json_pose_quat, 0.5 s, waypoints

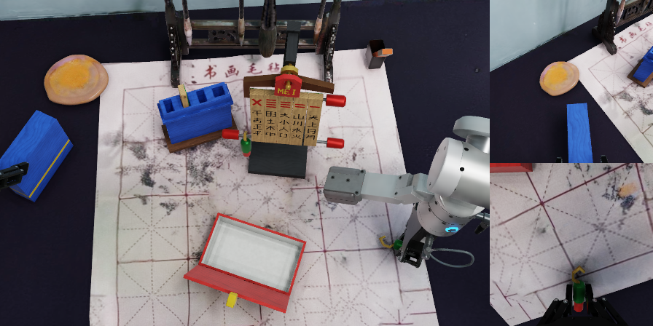R 374 -196 17, -1 1 -100, 92 -38 -1, 15. L 506 366 109, 56 -31 -77, -49 -87 -1, 51. Camera 164 52 808, 41 -3 -91, -6 -100 0
{"right": {"position": [0.374, -0.196, 0.017], "rotation": [0.009, -0.831, -0.557, 0.000], "gripper": 0.015}, "left": {"position": [0.506, 0.366, 0.109], "rotation": [0.083, 0.909, -0.240, 0.330], "gripper": 0.051}}

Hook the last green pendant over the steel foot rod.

{"right": {"position": [0.400, -0.177, 0.052], "rotation": [0.090, -0.820, -0.550, -0.131], "gripper": 0.000}, "left": {"position": [0.505, 0.367, 0.108], "rotation": [0.082, 0.910, -0.238, 0.330], "gripper": 0.052}}
